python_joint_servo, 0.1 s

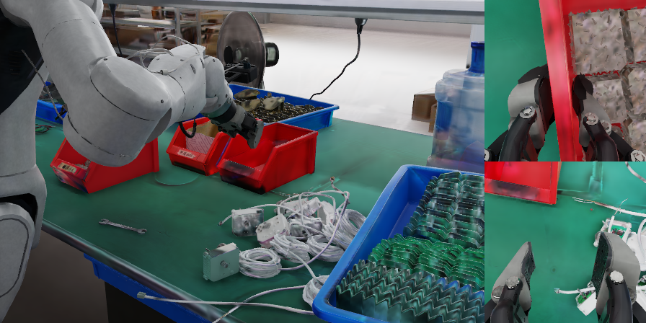R joints -122 -30 110 -136 -35 23 41, 382 -319 191, 76 11 -64, 14 -99 0, 56. L joints 93 -81 -79 -121 82 8 -78, 373 203 82, 49 -7 -87, -11 -99 2, 14. Camera -477 -1029 525, 72 61 -33, 64 -77 0
right.servo_j([-2.135, -0.530, 1.913, -2.369, -0.607, 0.397, 0.713])
right.gripper.move(0.056)
left.servo_j([1.616, -1.409, -1.386, -2.104, 1.437, 0.137, -1.358])
left.gripper.move(0.014)

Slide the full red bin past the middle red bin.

left.servo_j([1.625, -1.377, -1.455, -2.113, 1.391, 0.107, -1.337])
left.gripper.move(0.000)
